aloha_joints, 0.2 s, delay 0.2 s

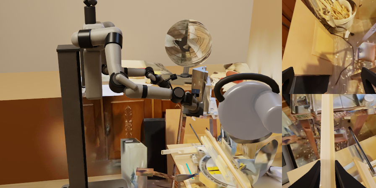R joints -5 45 -1 -89 3 8 -70, 543 -288 194, 29 64 -71, 91 -42 0, 19. L joints 6 15 -1 -97 1 40 0, 581 275 116, 72 11 -68, -4 -98 -20, 89. Torso joints 720. Base. Camera -8 -1808 894, 16 93 -34, 99 -17 0
[0.113, 0.270, -0.015, -1.700, 0.018, 0.704, -0.007, 0.99, -0.086, 0.791, -0.016, -1.562, 0.050, 0.147, -1.216, 0.21, 0.720, 0.000, 0.000, 0.000]

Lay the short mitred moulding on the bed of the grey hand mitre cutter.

[0.113, 0.270, -0.015, -1.700, 0.018, 0.704, -0.007, 0.99, -0.186, 0.698, -0.056, -1.404, -0.026, 0.051, -1.275, 0.00, 0.720, 0.000, 0.000, -0.001]
